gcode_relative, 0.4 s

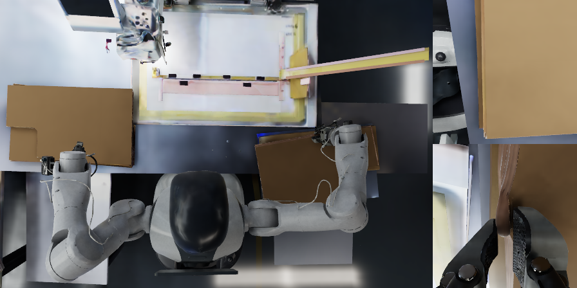R 312 -528 57, 9 16 -98, -97 -20 -13, 10. L 202 476 166, 5 29 -96, 100 -2 5, 120. Camera 268 -19 1421, 0 -4 -100, 1 -100 4

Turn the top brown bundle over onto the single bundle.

T1 G91 G1 X-0.1 Y0.2 Z26.4 A0.0 B-0.1 C0.0 S0.0
T2 G91 G1 X0.0 Y0.0 Z0.0 A0.0 B0.0 C0.0 S120.0
